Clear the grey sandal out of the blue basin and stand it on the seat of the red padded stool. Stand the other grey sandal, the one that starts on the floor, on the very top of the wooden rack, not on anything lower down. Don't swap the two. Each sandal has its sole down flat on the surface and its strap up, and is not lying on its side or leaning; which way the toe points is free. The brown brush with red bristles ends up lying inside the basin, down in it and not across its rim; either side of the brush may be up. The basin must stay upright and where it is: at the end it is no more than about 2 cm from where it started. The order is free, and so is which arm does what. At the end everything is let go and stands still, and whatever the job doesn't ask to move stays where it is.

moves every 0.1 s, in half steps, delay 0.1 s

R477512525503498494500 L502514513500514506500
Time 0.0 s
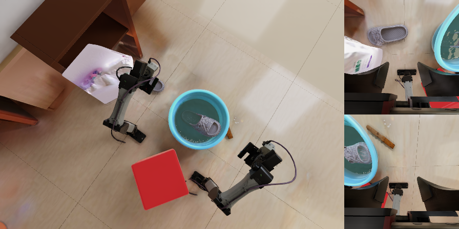C580 R611760234525590535579502439087 L467760339528589536580499440087

R452524551504496490500 L502530524499528510500
R418538582512494484500 L504552542498548517500
R406534601519498477500 L508566556498564520500
R407532608529504472500 L511570562499576518479
R415530617534510472500 L513570562502582516479
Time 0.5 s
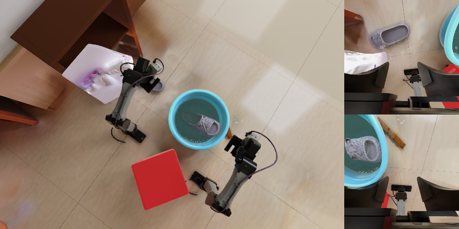C580 R592771249524589539587497451087 L467770346525593526563505422079

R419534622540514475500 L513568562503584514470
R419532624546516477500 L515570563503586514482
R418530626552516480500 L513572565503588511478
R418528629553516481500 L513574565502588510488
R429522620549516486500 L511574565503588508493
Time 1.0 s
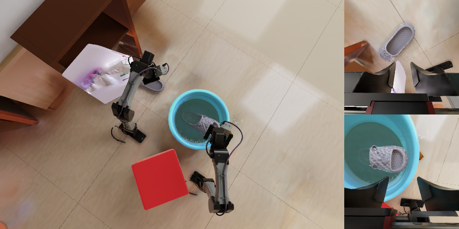C580 R571782267532579553589495455087 L468783357524596514523508403042

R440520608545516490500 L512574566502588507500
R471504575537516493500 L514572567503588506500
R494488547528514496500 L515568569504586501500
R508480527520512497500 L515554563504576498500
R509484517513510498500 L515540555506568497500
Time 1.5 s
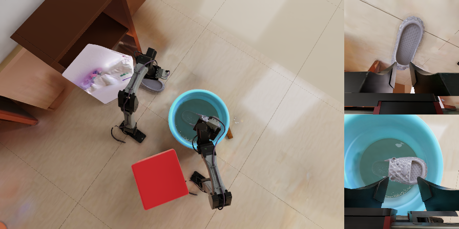C580 R561788280537567565588498452087 L469800369520598501472506404038

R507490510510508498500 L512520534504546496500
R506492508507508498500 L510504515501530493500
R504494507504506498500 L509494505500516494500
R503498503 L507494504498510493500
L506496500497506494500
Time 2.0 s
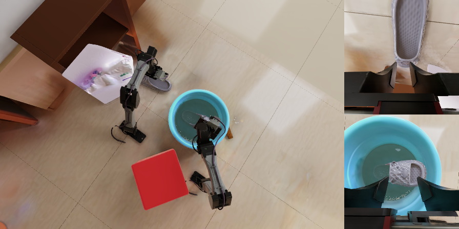C580 R562786282540563566586500449087 L470805375520598499451509413038

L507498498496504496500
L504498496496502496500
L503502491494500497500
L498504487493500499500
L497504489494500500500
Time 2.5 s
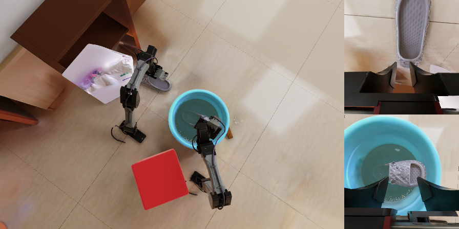C580 R562786282540563566586499448087 L471804376523597500449511414038

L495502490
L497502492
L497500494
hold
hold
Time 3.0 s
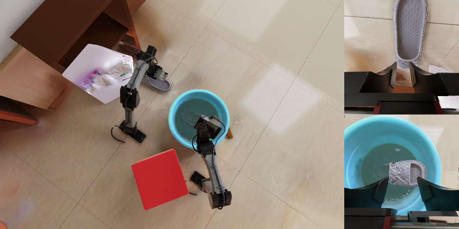C580 R562786282540563566586499448087 L471804375522597498449509414038

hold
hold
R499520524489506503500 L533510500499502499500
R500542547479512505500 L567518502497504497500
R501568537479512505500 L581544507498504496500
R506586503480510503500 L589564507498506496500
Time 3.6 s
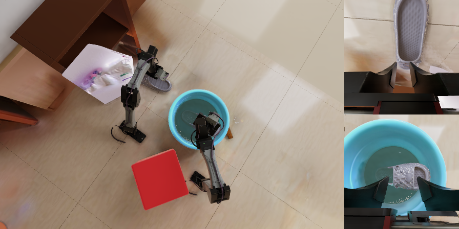C580 R560789289541566563585499447087 L474806376522597496448508415038

R509572478487506502500 L563580512
R511560480493504502500 L537594521504498496500
R509544487 L522590521506496497500
R508534486496504502500 L521576525507496496500
R507522490 L521546525510496495500
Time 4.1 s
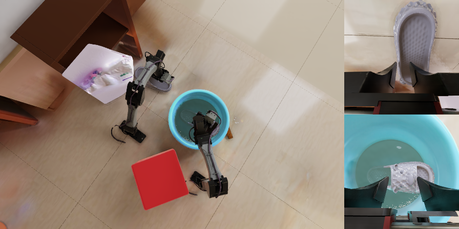C580 R561798289542569559583496445087 L482821375522597491446504416038

R508522491 L518524522510498495500
R508522488496502502460 L516514515507498496461
R508522488496502502460 L513512512506498497461
R507518490496502502460 L513512509506498497481
R507516487494502503460 L513512507504498498492
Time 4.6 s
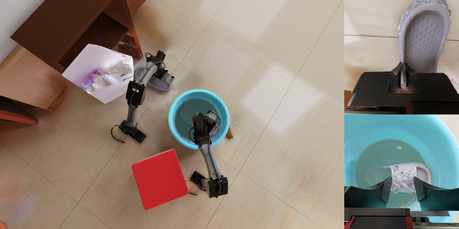C580 R559798291540567563584501446047 L483824377523597494446507416008

R515522475487504499460 L510512507504498498492
R523526467483504492468 L509510505503498497492
R526526464481504491482 L509508503
R517522467483500492500 L507506504
R507520469483498495500 L506506503
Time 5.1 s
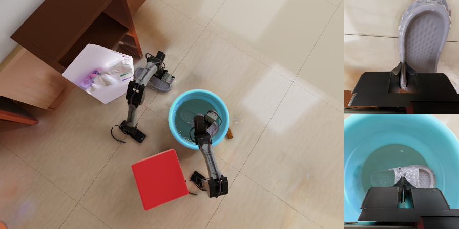C580 R560798292541566563582503443000 L483825377523597494448508415008

R505518472483498495500 L506506503
R505516474484498496500 L507506501
R505516477486498498500 L506504503
R501496482490498502500 L509488505
R497476486495498506500 L512472508
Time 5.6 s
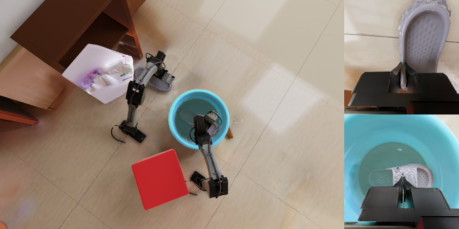C580 R561799290542567561582501443000 L483825377523597495448508415008

R491442492500496511500 L515446514
R483408503509496520500 L519422521
R472382521521494528500 L515412514
R465358541536496531500 L506412497
R463370551542496528500 L495440479492502506492
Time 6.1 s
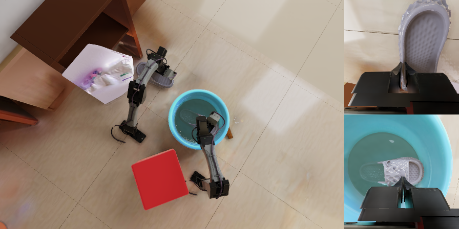C580 R563796283541576551582494443000 L487817384527596500448515416008

R466394551540498524500 L489464471488502507492
R469418551536498520500 L486480468488502507492
R472426553536498517500 L489480476492502506492
R471422558539498517500 L491476480494502503492
R471420560542500517500 L492474485
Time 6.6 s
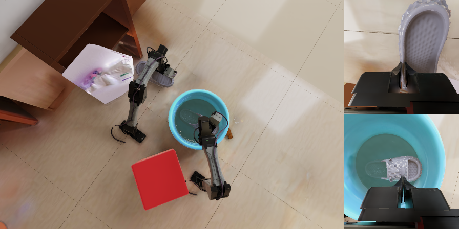C580 R563790282537577551582498443000 L487814383525597497448511416008

R475426559539500514500 L494476486
R479440549533500512500 L494480489
R483458542527498506500 L494490489
R488474533520498505500 L497494492
R492484526514500502500 L499494499
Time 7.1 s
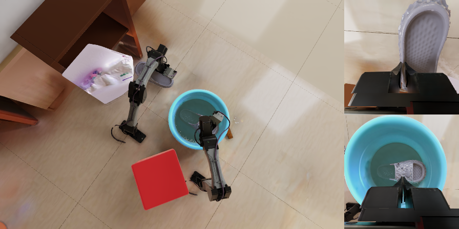C580 R560782287533572561582511443000 L486812381524597494448508415008

R496490519510500501500 L501494501
R498494511 L502492504
R500498506 L502494504
L500494503
R501504499 L501496501
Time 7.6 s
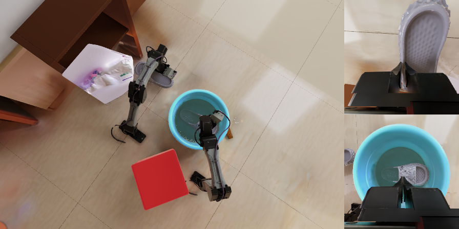C580 R560781290532569564581514444000 L486811381524597495447508415008

R500504497 L501496501
R501506496 L500496503
R501506496
R501506496 L501496501
R501504496
R501506496
R501504496
R500504497
R500504497
R504526496496500502540 L514504505501484499492
R508546494492500503540 L527512509500468497493
R511562494490500505540 L547520517501444496493
R510564498492498509540 L562526525500426494493
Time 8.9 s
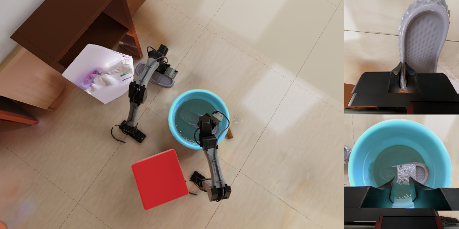C580 R560785288532571562582512443041 L488811380525597496453508412008

R511562502493498510540 L566532532500418497493
R511560505495500511524 L565540539500414500493
R507540510497498509507 L546572535497424503493
R503524511499498507500 L528594529495436506493
R502514513 L508598524496454507493
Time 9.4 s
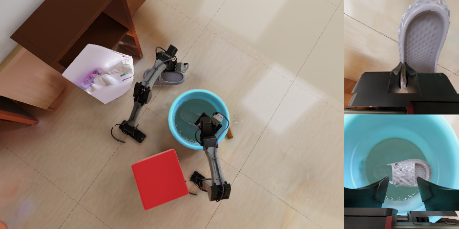C580 R561794287530575559581513443086 L502812382528596507491510401008

R503514508 L499598521497468506493
R504516507 L495584517497480506493
R504516507 L496566516499486507493
R504516504 L498550517500490506493
R500516503 L498550514500492506493
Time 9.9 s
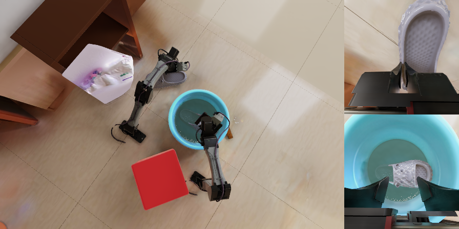C580 R562794288529574560581515443086 L502819384526596510505509401008

R499514501 L496550513497492506493
R500510500 L496550510497494506493
L496546507497494506493
L496528504
L496514502
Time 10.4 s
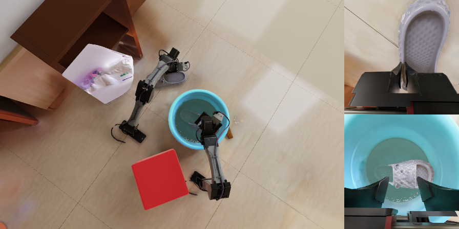C580 R561796288528576559581515443086 L503824385525596510508508401008

L497512503
L499510501
L499508501
L499508501
L499506501
L499506501
L499506501
L497506500
L497504500
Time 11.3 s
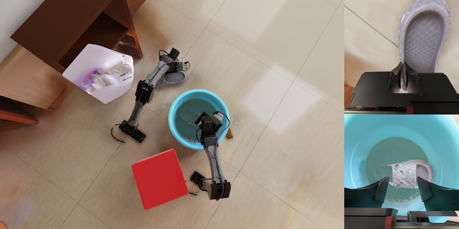C580 R561796288528576559581515443086 L502824385524596511509509401008

L497504500
L497504500
L499504499
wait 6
R509506503 L499502499499500501530
R516514507500502497500 L499502499499500501530
R513522507 L499502499499500501524
R503526506 L498494493
R496530504 L504470490
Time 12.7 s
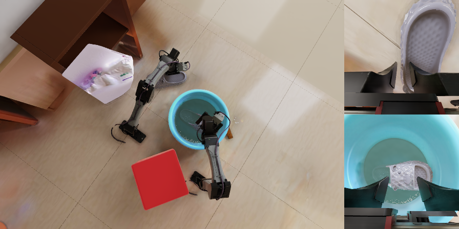C580 R563798288529576558580514442086 L502826386523596512509511401037

R495528506 L511446488
R492526506 L518412498507490498500
R490530502 L524382501517480497500
R492528500 L521386504529462492500
R493528499 L517398508539448487500
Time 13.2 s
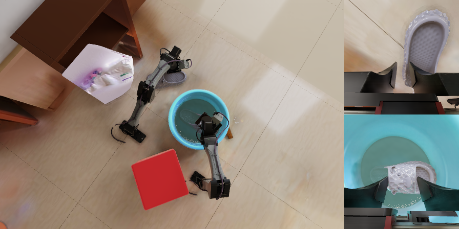C580 R563803289528575560580515443086 L505818388523596517514514402037

R493522496 L507408512547438481515
R494518495 L515390533564434470515
R494512495 L520382543572432458520
R494510495 L520382543576432451512
R494510495497502497460 L517388535576432445518
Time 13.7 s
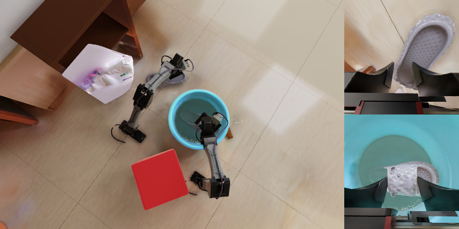C580 R563805289528575560581515443086 L503818384514591540544530416059

R494508495497502497460 L514392529576434439512
R498510493496502499460 L508392521576436434518
R498510493496502499460 L503386517575436428512
R498508493496502499460 L498380511575438423509
R498508493 L490384502572440420500
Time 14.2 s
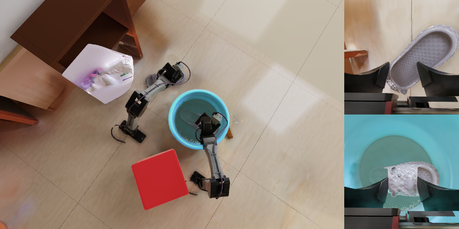C580 R563805289529574560581515443079 L498817379509568573580539454085

R498486493 L480388489569444417500
R498464493497500503490 L472394480565446416500
R497420494502500507490 L462402470561448412500
R496374499506500511490 L455410463559450410500
R497352500509498514490 L448420456555454412500
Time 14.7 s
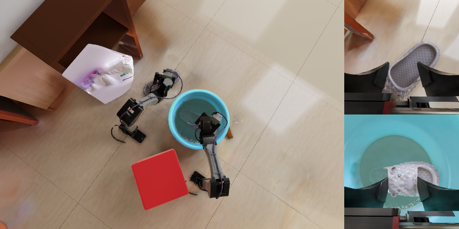C580 R562802289530576558580514442079 L489812371504541591598517487086

R496344504513498515490 L445430451552456412500
R493380502515498514490 L448440454546462422500
R496414499513498512490 L452450458539466429500
R498442496512498511490 L468460473525476450500
R499442501515498511490 L481468485516486466500
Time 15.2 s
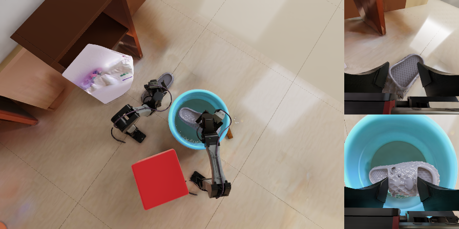C580 R561789288528577557580514442079 L479806362494516599597477509086

R497438509519498512490 L493474493509492478500
R499436513520498511490 L497476494508496486500
R499436513520498511490 L498476496505496489500
R498444511519500506490 L498476496507498490500
R496464507513500504490 L501478496505500491500
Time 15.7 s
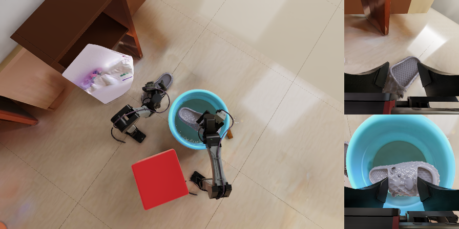C580 R561785288525577559580518442079 L477805361491513599594469513086

R497488506 L501480499505500494500
R497506506 L504482501
R497508506 L503486503
R500508506 L503488503
R500508506 L503488503
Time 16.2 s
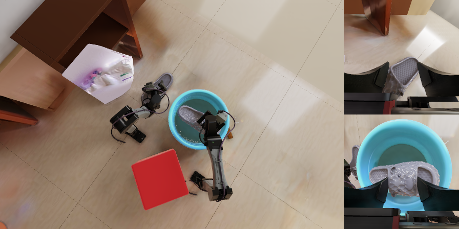C580 R561781288524574562579522443079 L477803360491512599593467513086

R500508506 L503490503
R500508506 L503490503
R500506506 L503492503
R500506506 L503492503
R499506504 L503492503
R499506504 L503494503
R500506503 L503494503
L503492503
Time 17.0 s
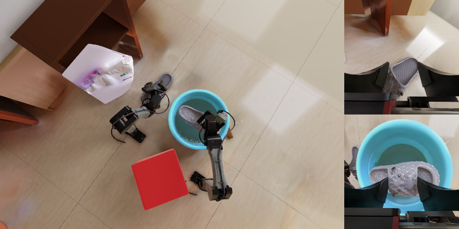C580 R561781289524574562579522443079 L477803360491511599593466513086

L503494503
L503494503
L503496503
L503496503
hold
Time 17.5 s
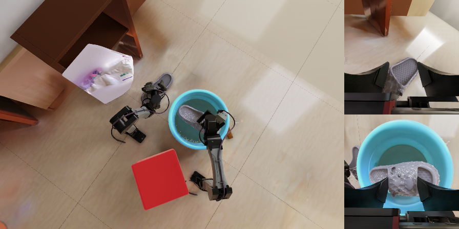C580 R561781289524574563579522443079 L477802361491511599593465513086

hold
hold
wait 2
R497472489503496503490 L500484500
R489440479506492505490 L500466500
R476394464512484508490 L499444499494498500500
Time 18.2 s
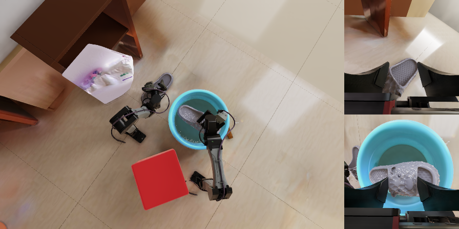C580 R561781289524574563579522443079 L478800361491509599593464512086

R466350449516476512490 L496440496487494502500
R451324427522464515490 L493458493479490502500
R440318406519454515490 L488486489470486505500
R421346385513440512490 L478522477463484507500
R404376374506428511490 L471540467461480504500
